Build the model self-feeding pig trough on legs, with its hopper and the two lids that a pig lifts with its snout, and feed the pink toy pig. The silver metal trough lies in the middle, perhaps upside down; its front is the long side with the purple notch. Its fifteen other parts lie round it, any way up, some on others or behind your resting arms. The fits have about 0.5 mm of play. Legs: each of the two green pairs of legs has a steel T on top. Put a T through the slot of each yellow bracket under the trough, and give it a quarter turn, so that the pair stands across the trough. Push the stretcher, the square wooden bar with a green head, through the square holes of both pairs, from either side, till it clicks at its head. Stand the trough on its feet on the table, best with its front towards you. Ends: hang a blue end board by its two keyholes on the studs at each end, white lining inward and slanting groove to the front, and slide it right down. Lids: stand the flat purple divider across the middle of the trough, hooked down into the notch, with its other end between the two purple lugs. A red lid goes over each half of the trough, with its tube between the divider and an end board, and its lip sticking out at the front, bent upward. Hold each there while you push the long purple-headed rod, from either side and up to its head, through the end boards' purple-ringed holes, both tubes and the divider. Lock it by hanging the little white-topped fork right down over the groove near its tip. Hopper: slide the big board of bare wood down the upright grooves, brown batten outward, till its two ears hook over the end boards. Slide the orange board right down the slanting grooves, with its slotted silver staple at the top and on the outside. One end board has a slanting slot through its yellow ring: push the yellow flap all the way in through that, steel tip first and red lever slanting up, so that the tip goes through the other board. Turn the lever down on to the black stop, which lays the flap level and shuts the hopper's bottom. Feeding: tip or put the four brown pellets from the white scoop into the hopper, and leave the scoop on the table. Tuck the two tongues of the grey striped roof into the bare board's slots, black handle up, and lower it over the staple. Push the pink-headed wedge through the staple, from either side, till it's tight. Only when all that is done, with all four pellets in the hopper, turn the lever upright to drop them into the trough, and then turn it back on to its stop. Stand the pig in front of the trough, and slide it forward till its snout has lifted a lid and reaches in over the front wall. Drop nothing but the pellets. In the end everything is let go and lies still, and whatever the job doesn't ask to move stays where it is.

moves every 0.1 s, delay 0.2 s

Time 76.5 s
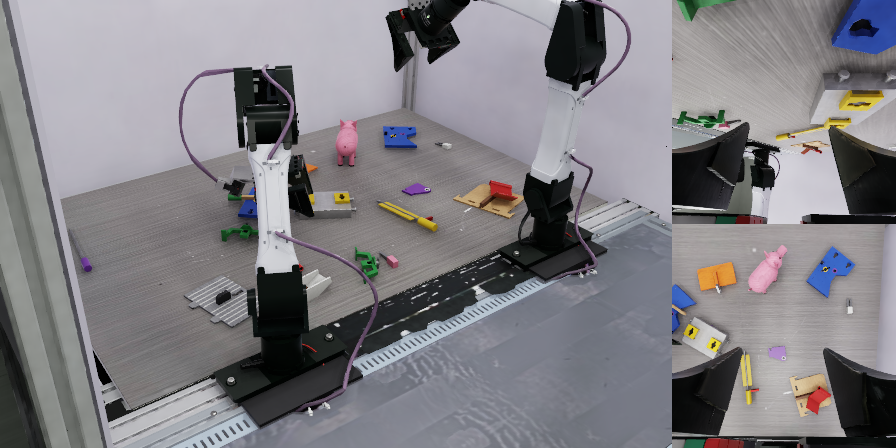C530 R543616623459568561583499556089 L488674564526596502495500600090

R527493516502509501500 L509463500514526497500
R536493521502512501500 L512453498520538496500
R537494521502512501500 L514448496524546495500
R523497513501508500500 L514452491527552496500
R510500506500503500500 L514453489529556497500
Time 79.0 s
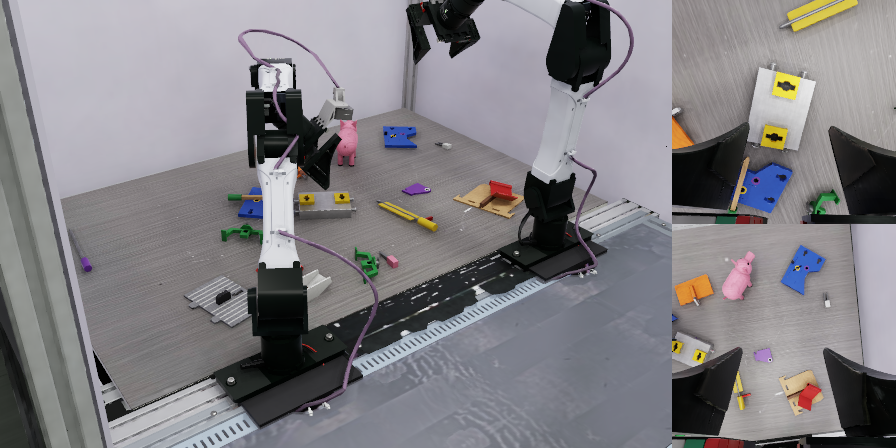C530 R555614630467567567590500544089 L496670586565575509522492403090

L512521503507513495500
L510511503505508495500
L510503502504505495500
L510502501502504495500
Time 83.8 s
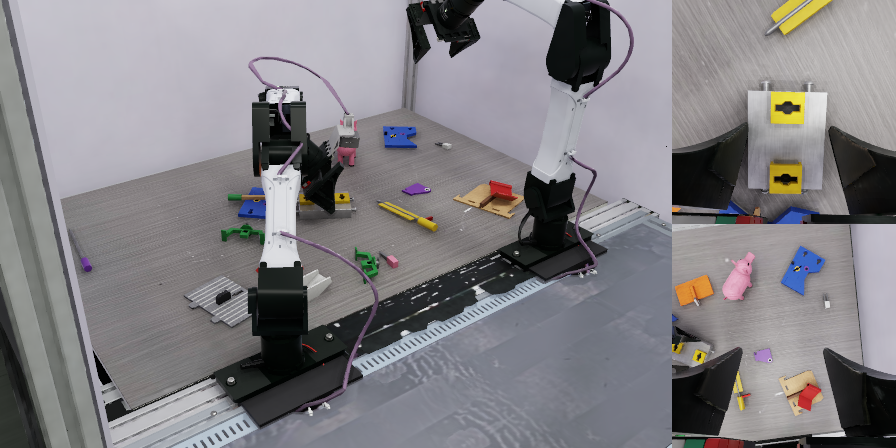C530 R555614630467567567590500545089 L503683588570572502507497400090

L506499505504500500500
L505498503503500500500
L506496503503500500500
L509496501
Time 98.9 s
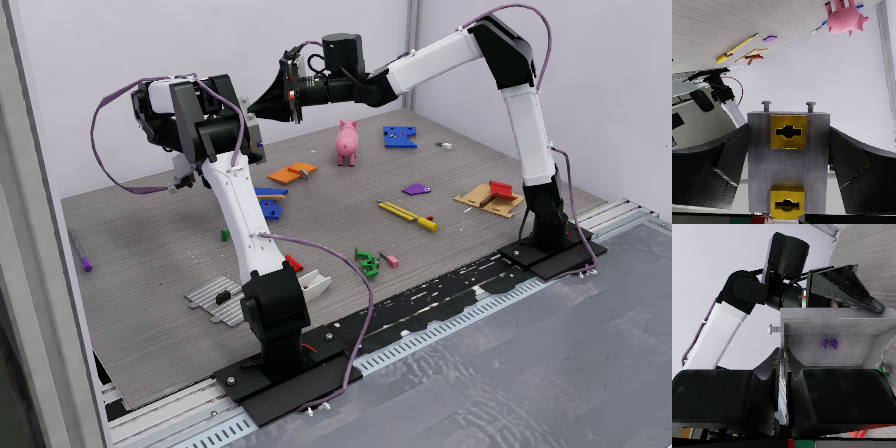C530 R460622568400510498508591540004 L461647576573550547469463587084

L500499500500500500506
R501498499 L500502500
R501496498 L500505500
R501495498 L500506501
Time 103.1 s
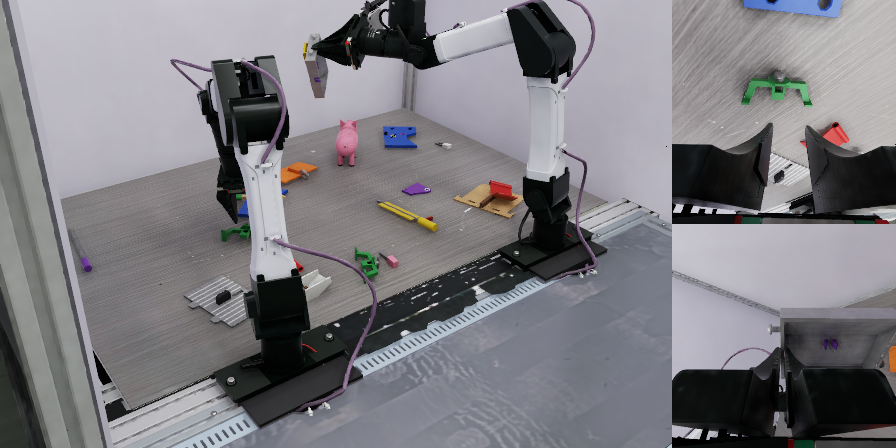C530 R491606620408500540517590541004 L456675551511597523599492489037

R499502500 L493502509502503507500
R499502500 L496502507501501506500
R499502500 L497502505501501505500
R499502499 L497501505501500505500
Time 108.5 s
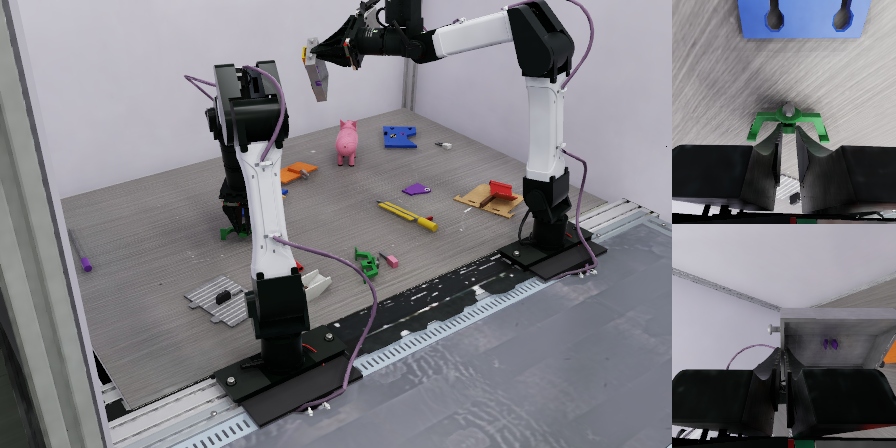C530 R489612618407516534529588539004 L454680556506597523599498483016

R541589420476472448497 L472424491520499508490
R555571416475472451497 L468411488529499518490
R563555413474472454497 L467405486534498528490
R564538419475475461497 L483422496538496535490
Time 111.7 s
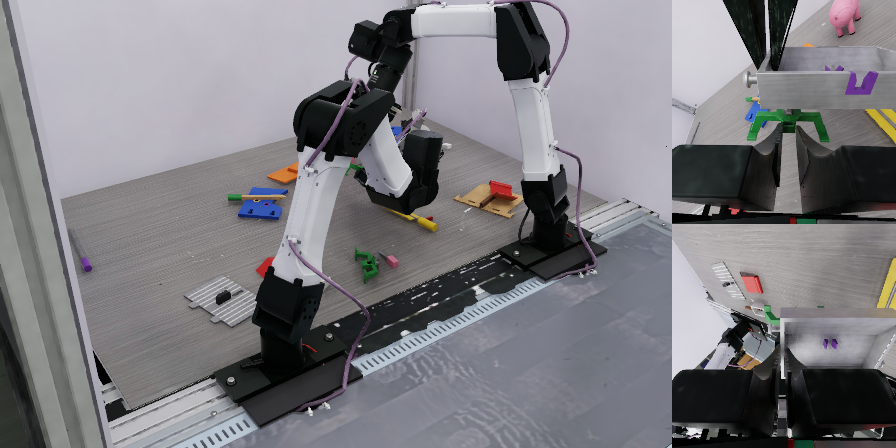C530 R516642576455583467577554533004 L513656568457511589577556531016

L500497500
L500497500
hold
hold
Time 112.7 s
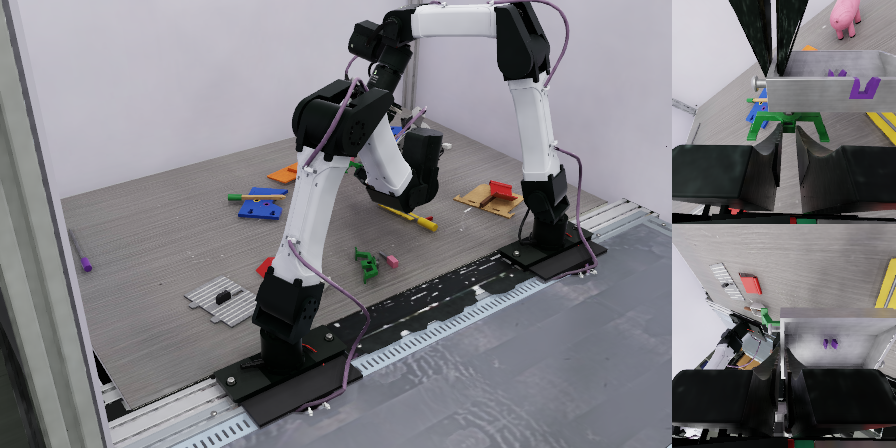C530 R516643576456584468577554534004 L513655569457510590577556531016

L502499502
hold
L500503500
L500503499
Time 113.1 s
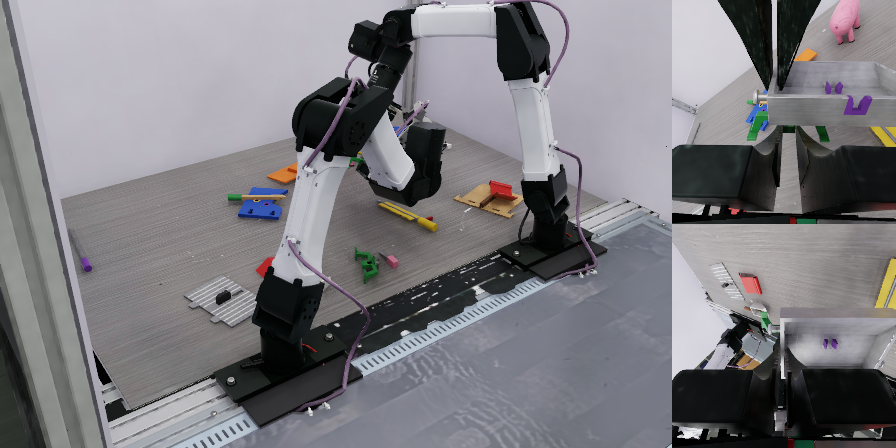C530 R516643576456584468577554534004 L514653570456510589577555532016

L500503498
L501503498
L501503498
L501502499
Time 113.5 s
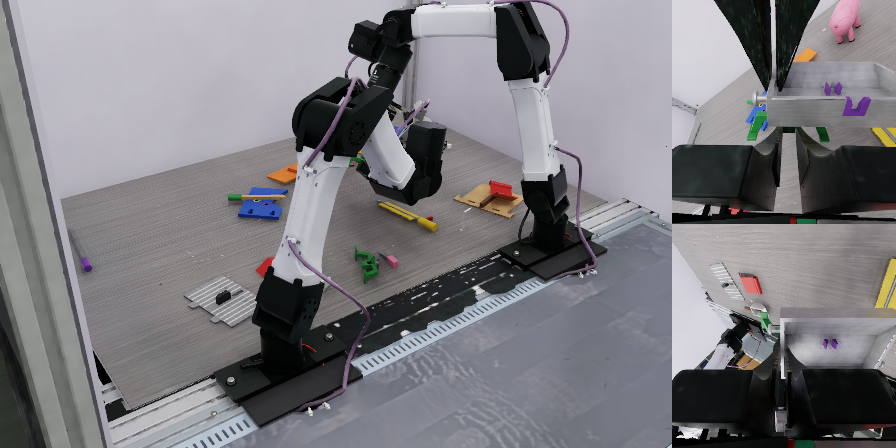C530 R516643576456584468577554534004 L514653570455511589577555532016

hold
hold
hold
hold
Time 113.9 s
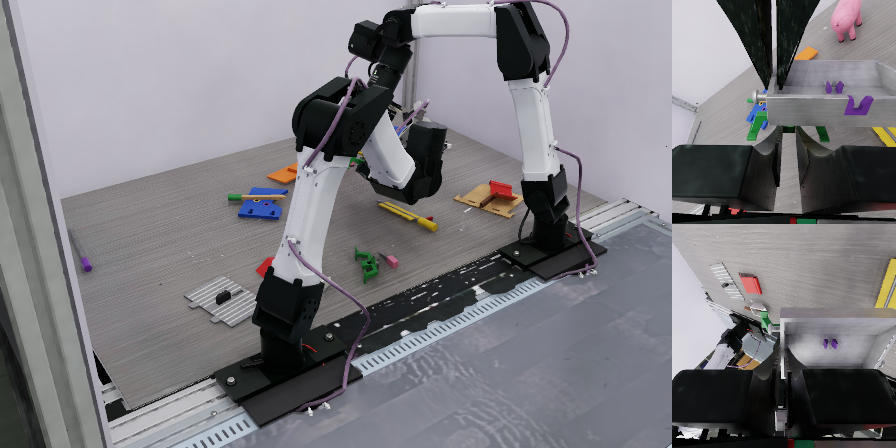C530 R516643576456584468577554534004 L514653570455511588577555533016

hold
L502500500500501500490
L504498500
L504498500
L504498500
L503499500
L503500500
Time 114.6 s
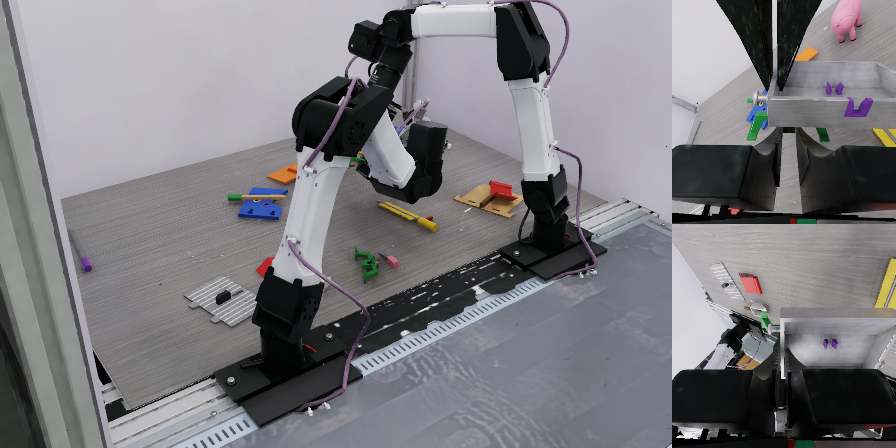C530 R516643576456584468577554534004 L514653570455511588577555533016

L503500500
L503500499
L502500499
L502500499
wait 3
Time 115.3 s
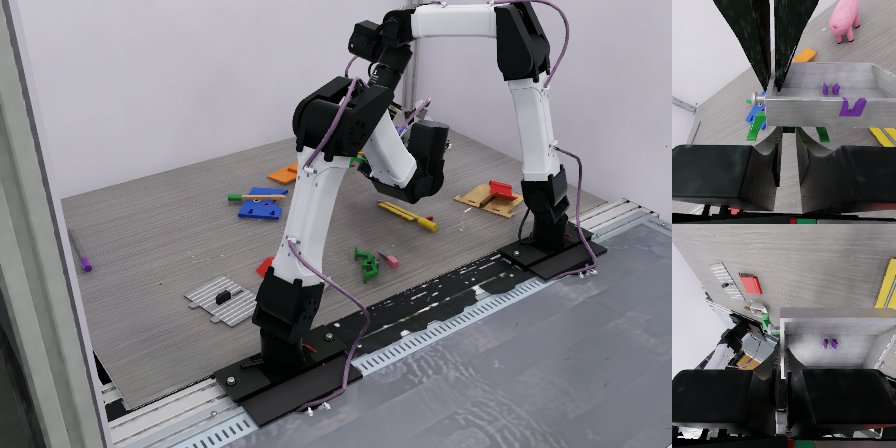C530 R516643576456584468577554534004 L515653570455511589577555532016

L498499502
L496498504500499500490
L494497505499498500490
L493496505
L497495505
L499495504501499499490
L501493505
L501494504
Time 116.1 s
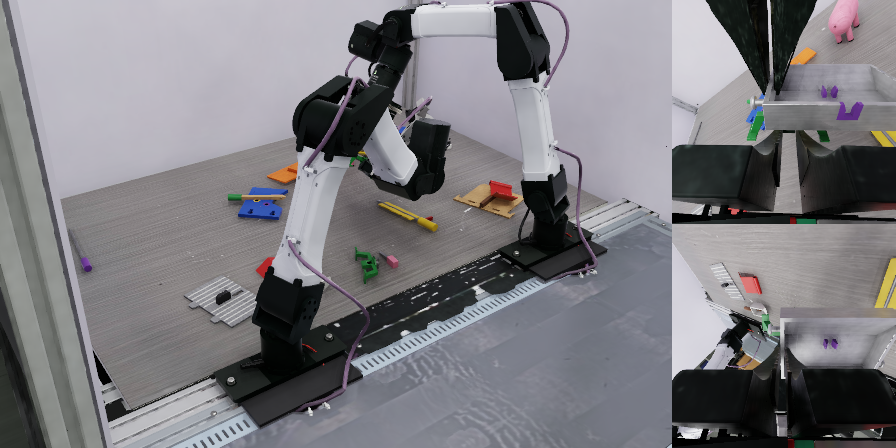C530 R516643576456584468577554534004 L515652571455512588577556532016

L500496503
L498497503
L497497503
L497497503
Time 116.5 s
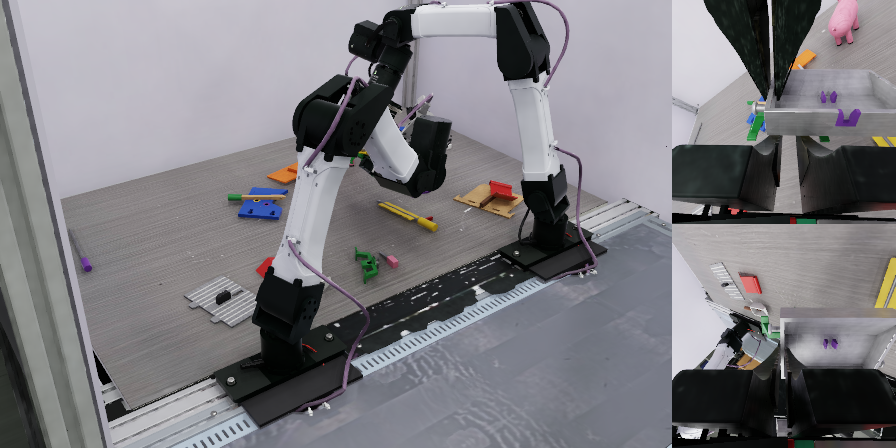C530 R516643576456584468577554534004 L515651571455512588577556532016

L498497503
L499497502
L500497502
L500497502
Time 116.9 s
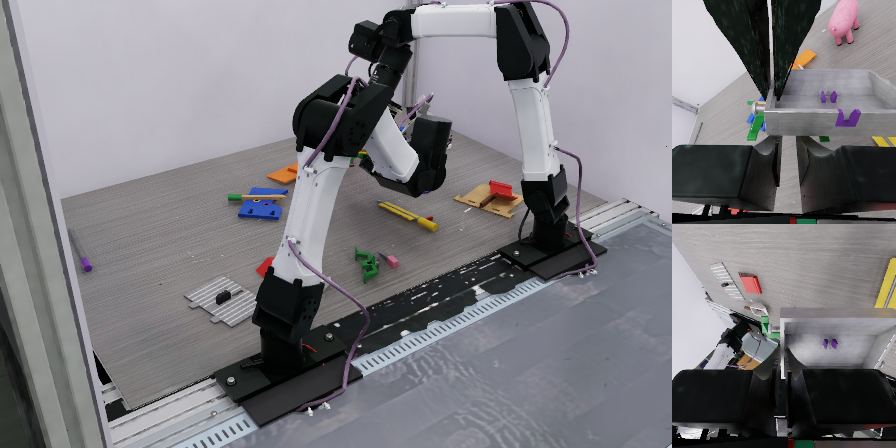C530 R516643576456584468577554534004 L515651571455512588577556532016

L500497502
L500497502
L502507499496510495490
L505516496490519492490
L505516494487525488490
L505515492486528486490
R500499498 L507515491486528485490
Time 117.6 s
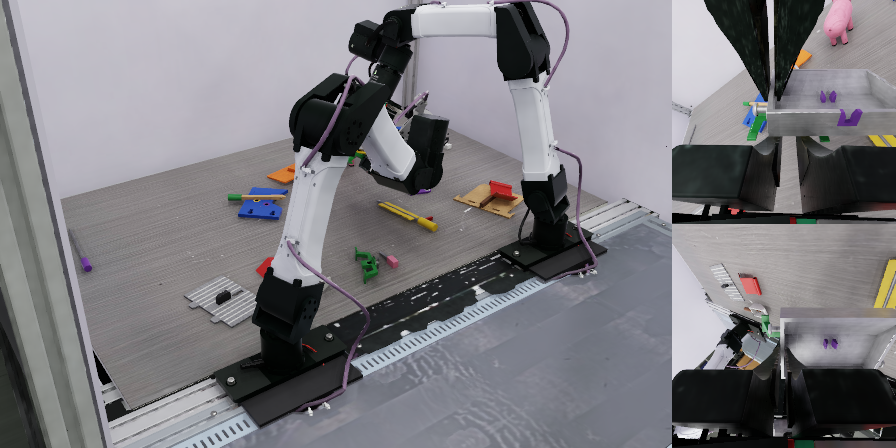C530 R516643576456584468577554534004 L515651572464517592582552523016

L508515490486528484490
L508515490486528484490
L509515489487528484490
L510514488487528483490
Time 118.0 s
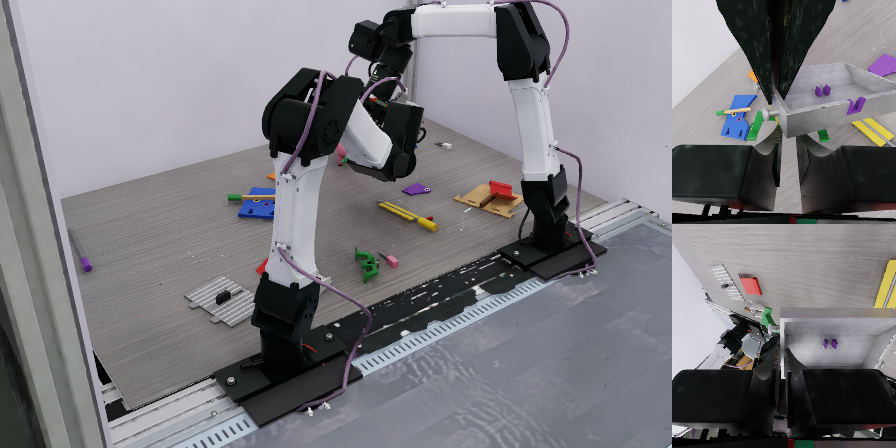C530 R516643576455584468577554534004 L515652572489530595592539498016

R500499498 L511514487487528483490
L512508489489528483490
L513501491491528483490
L513504490490528483490
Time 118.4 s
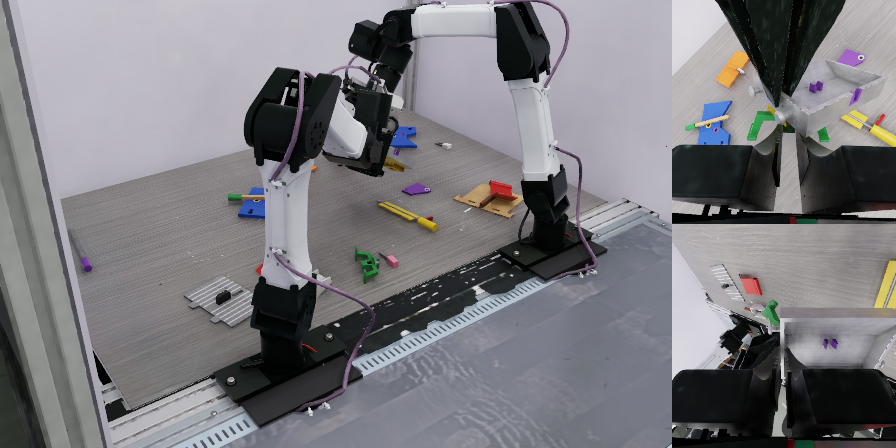C530 R516643576455584468577554534004 L515652573515539591594522475016

L513506489489529483490
L512506489489529484490
L511505489489530484490
L511505490489529484490
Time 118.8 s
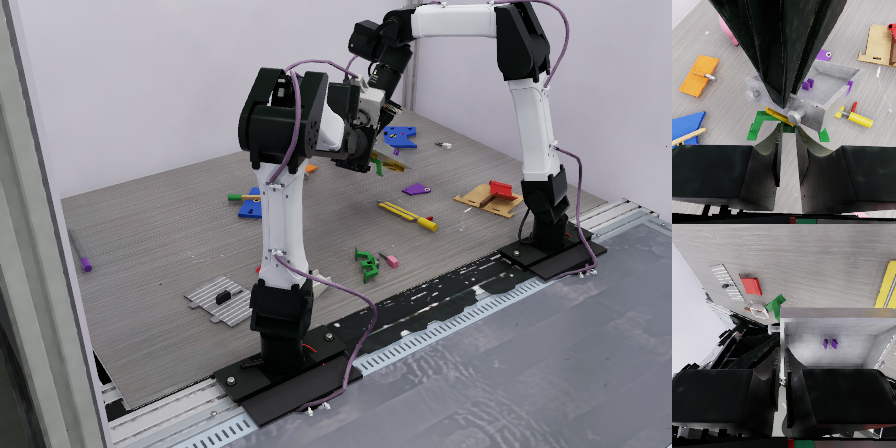C530 R515643576455583468577554534004 L515652572540542582589504454016

R501500502 L511505491490529483490
L510505490490529483490
L509504489491529483490
L505501494492526484490
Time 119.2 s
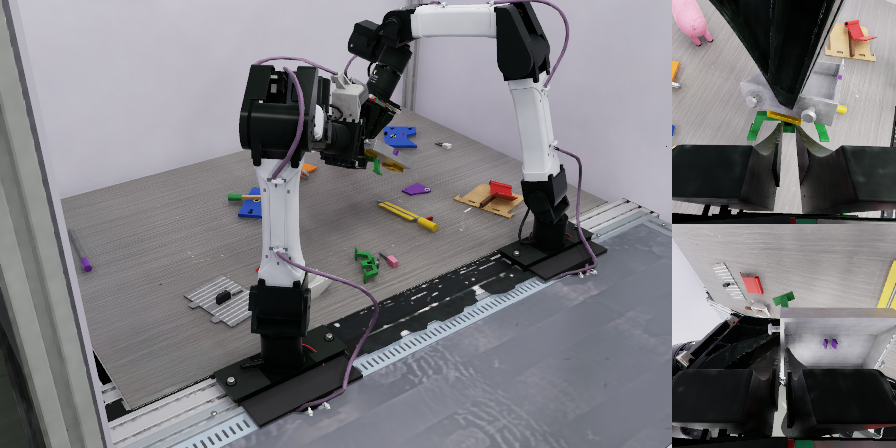C530 R515643576455583468576555534004 L515652573563541566576485437016

L501498498494523485490
L501498498497517489490
L502499496499511492490
R502502497 L503500494500507496490
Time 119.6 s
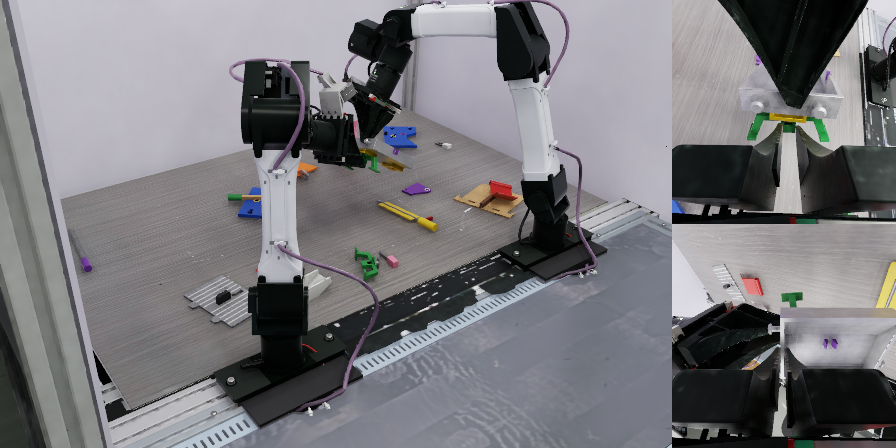C530 R515642577454583469576555534004 L515652574580535549559470425016

R502502497 L503500494500505497490
R502502497 L502500495500505497490
R502502498 L502500495500505497490
R502502498 L502500496500505497490
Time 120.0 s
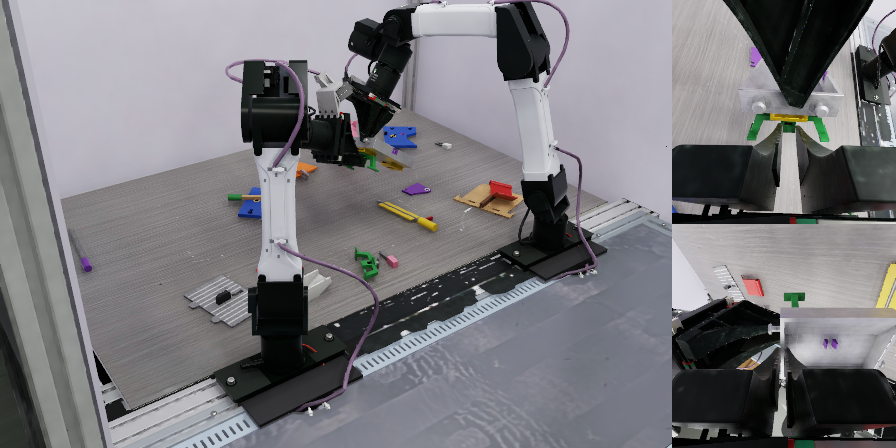C530 R515642577454583469576555534004 L515652574581534548558469425016

R502502499 L502500496500504498490
R502502500 L502500497
R501502500 L502500498
R501502501 L501501498
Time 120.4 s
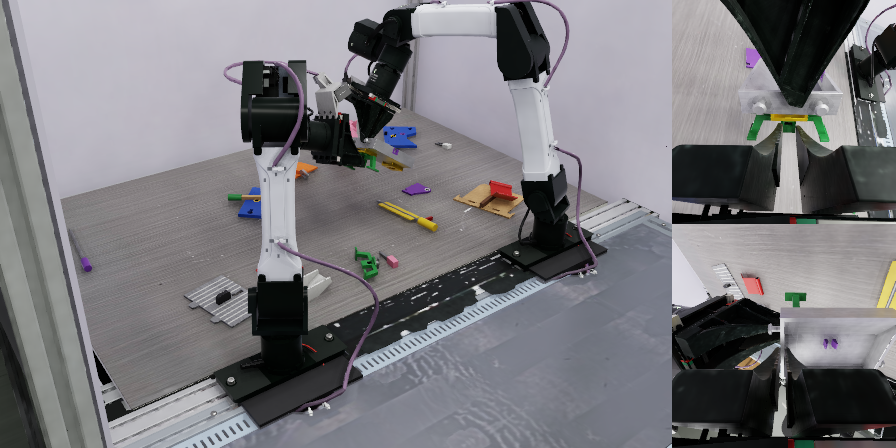C530 R515642576455583468577555534004 L515652573583532545555468422016

R501502501
R501502501
R500502501
R500502501
R500501502
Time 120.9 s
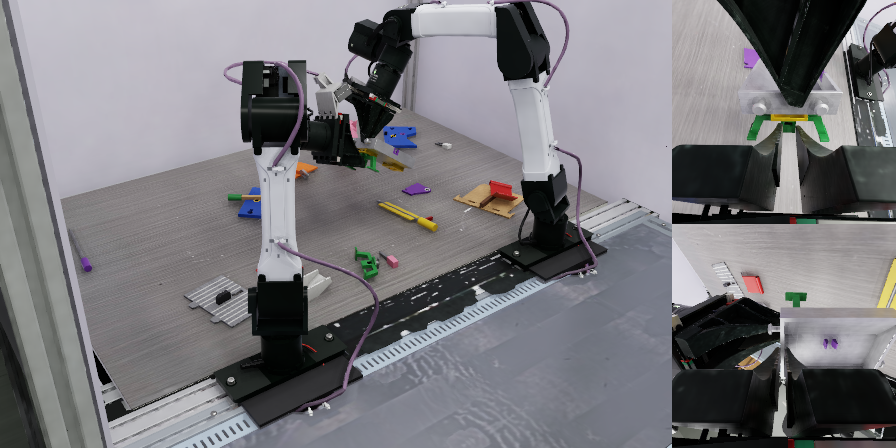C530 R515642576455583467577555533004 L515652573584532544554468422016

R500501502
R500501502
R500501502
R500501502
R500501502
hold
L500500500501500500520
L500500500501500500520
L500500500501499500519
R497495500
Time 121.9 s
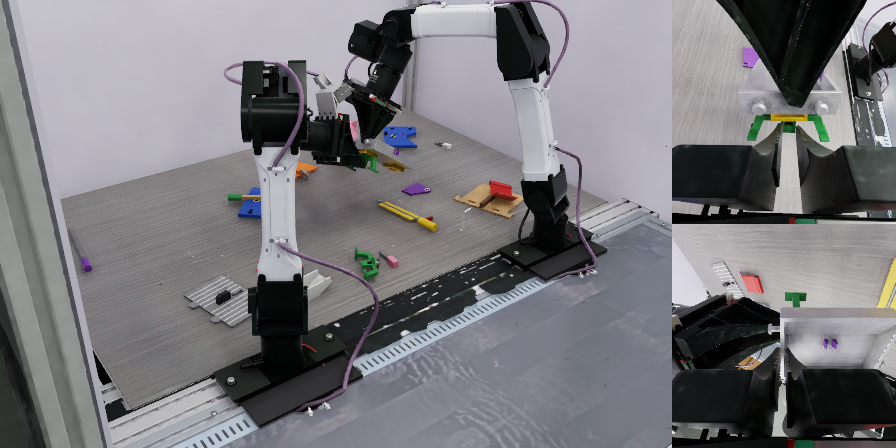C530 R516644576457585468578552534004 L515652573584531544553468422033

R496493499499500503497 L501503498
R496493499498500503497 L501504497
R496493499498500503497 L501504497497499500500
R496494499498500503497 L500500494497500500500
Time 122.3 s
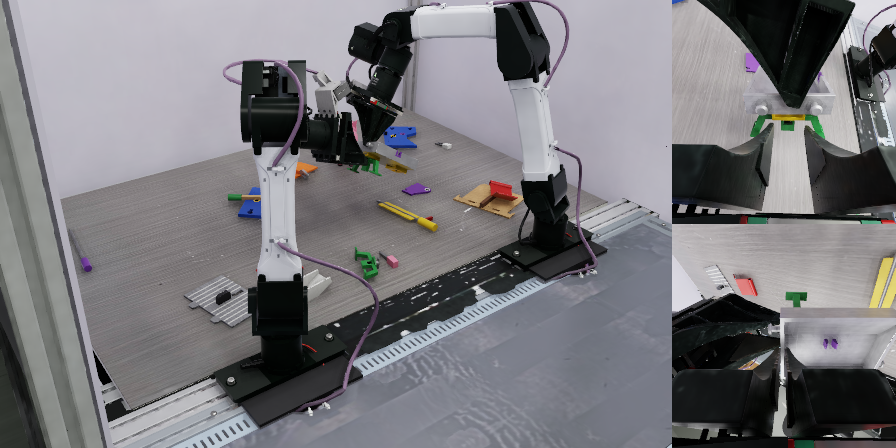C530 R517644576458585469579552534004 L515651573584530545553470421034

R496494498499500503497 L498496491498501500500
R496494498499500503497 L493495487497501500500
R497495499 L488494482496502500500
R498495500 L479491482497501500500
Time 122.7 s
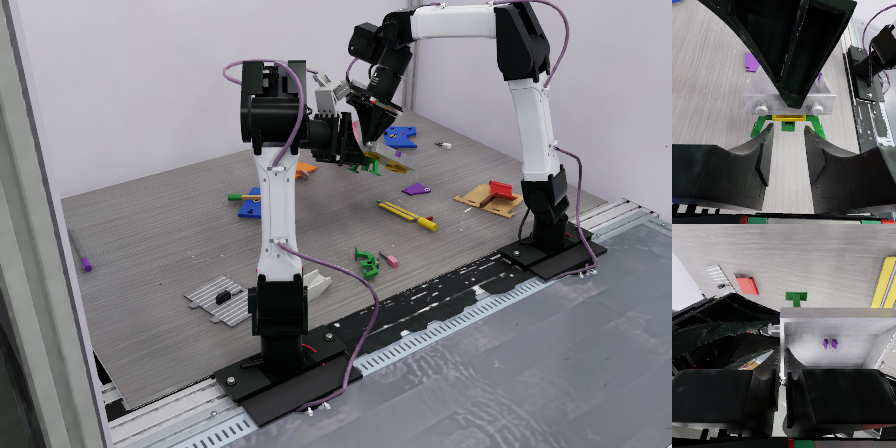C530 R516644576457584468578553534004 L515650573584531545553469421034

R498496501 L472491483497500500500
R510479509502504503497 L480493487
R521463518503509505497 L490496490
R533448523505513507497 L507514477477494497500
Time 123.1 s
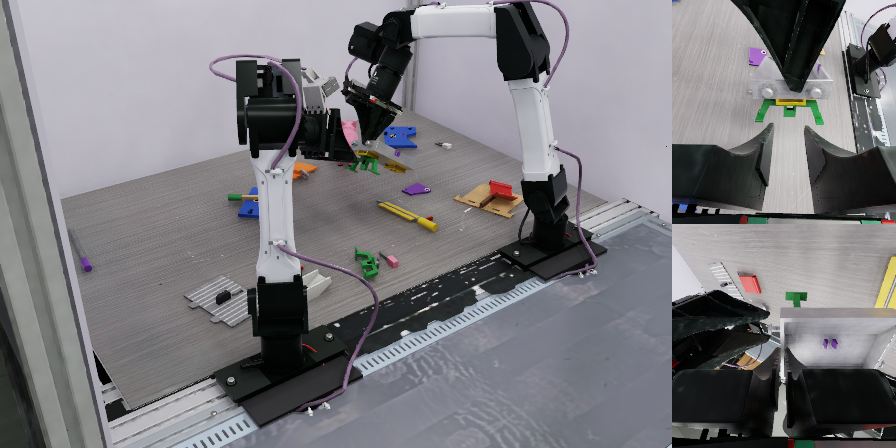C530 R516643576456584467577554534004 L507648570582532547556468423034

R543439525507516508497 L516531462455485494500
R545440519508515508497 L518535455443477492500
R543447513507514506497 L517536453438473491500
R535463509505511504497 L511531458440469493500
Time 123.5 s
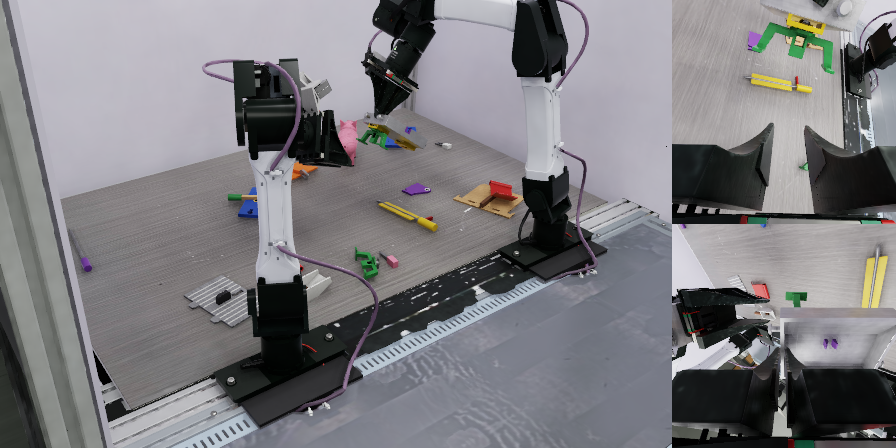C530 R526626585444581481576559526004 L508652564580540545560449438034

R528475507504509502497 L507526461442467494500
R517489503502506501497 L506525461444465496500
R509496501501503500497 L506524460445464497500
R504499501 L504525460446462498500
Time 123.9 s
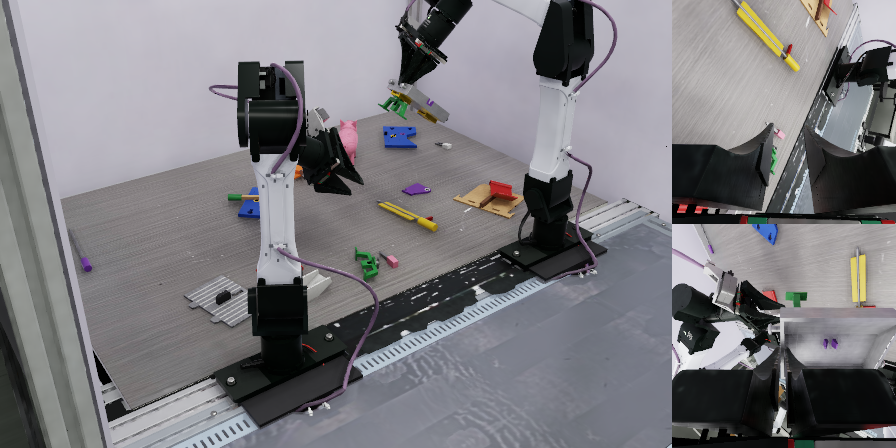C530 R535616587439579491576561521004 L511659553572557541565425490034

R502501501 L502525460446460500500
R502502502 L500525460448458502496
R502501502 L498525460449457504500
R502502502 L495526459451456506500
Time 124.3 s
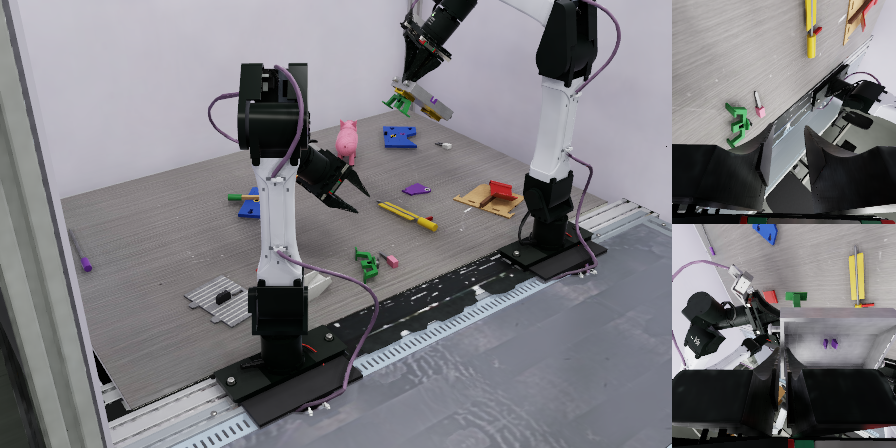C530 R536615587439579492576562521004 L513664543561572534556431546034

R501502501 L492527459452455508500
R501501501 L488528459454454511500
L485528458456453513500
R500502501 L483525460461457514500
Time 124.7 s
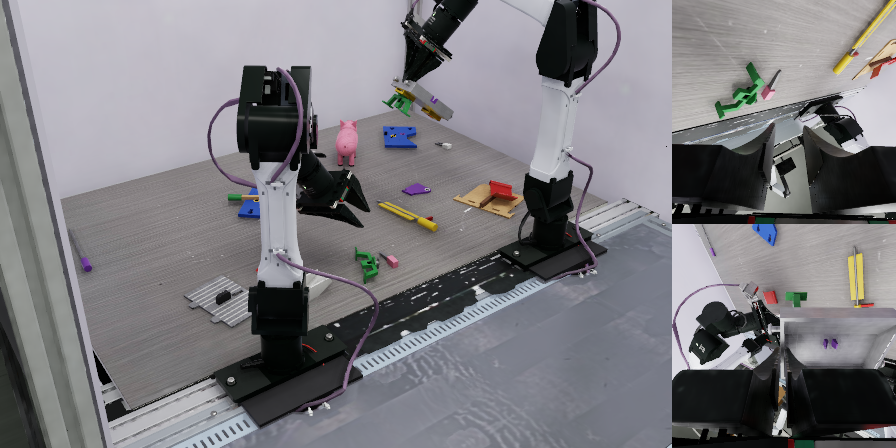C530 R536615587438578492576562521004 L513669534547586523531460586032

R500503501 L482523461466460514500
R500503501 L486520467473467512500
R500502501 L490518471477473509500
L494517482485482507500
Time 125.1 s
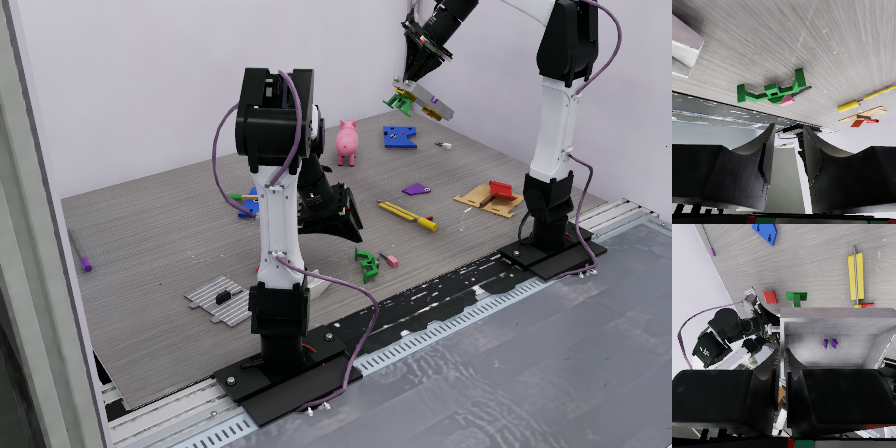C530 R536615587439579492576561520004 L510673527532594512498487599032

R499500502 L495517493490489505500
R499500502 L496515494493494504500
L496514493494497504500
L496514491494498504500
